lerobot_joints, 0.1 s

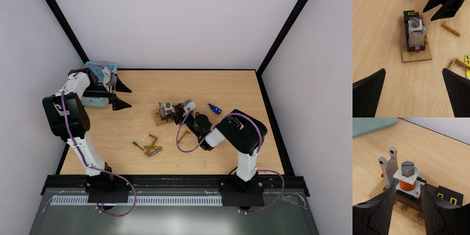R joints 42 113 32 81 1 0, 348 3 118, 75 66 1, 66 -75 0, 38. L joints 12 116 94 -85 76 106, 374 225 193, 13 -96 -24, -99 -14 3, 89. Camera -119 -3 849, 50 0 -86, 0 -100 0
{"right_j1.pos": 42.0, "right_j2.pos": 112.5, "right_j3.pos": 32.0, "right_j4.pos": 80.5, "right_j5.pos": 0.8, "right_j6.pos": 0.0, "right_grip.pos": 43, "left_j1.pos": 11.9, "left_j2.pos": 116.2, "left_j3.pos": 93.6, "left_j4.pos": -85.1, "left_j5.pos": 75.5, "left_j6.pos": 106.0, "left_grip.pos": 100}

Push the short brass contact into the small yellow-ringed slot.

{"right_j1.pos": 39.6, "right_j2.pos": 111.8, "right_j3.pos": 33.0, "right_j4.pos": 78.8, "right_j5.pos": -0.8, "right_j6.pos": -3.1, "right_grip.pos": 44, "left_j1.pos": 8.0, "left_j2.pos": 112.6, "left_j3.pos": 92.4, "left_j4.pos": -76.7, "left_j5.pos": 69.8, "left_j6.pos": 85.9, "left_grip.pos": 91}
